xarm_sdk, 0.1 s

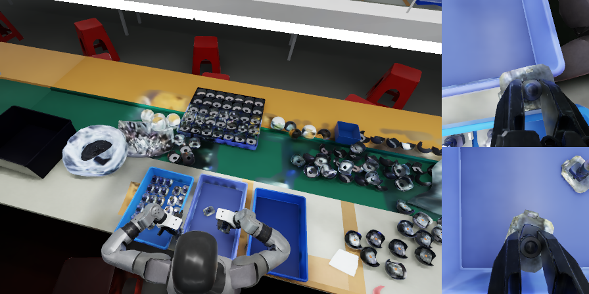R 221 -74 108, 7 49 -87, 98 -17 -2, 15. L 180 124 106, -23 -53 -82, -92 39 1, 15. Camera -130 -46 1120, 62 0 -79, 5 -100 3
right.set_servo_cartesian([221.3, -73.8, 107.7, -178.7, -29.5, 79.4])
right.set_gripper_position(158)
left.set_servo_cartesian([179.7, 123.8, 106.5, 179.1, -35.0, -112.2])
left.set_gripper_position(155)

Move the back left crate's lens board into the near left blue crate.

right.set_servo_cartesian([222.3, -57.4, 107.6, -179.2, -29.5, 80.4])
right.set_gripper_position(0)
left.set_servo_cartesian([183.4, 140.7, 109.5, 180.0, -35.4, -112.9])
left.set_gripper_position(0)
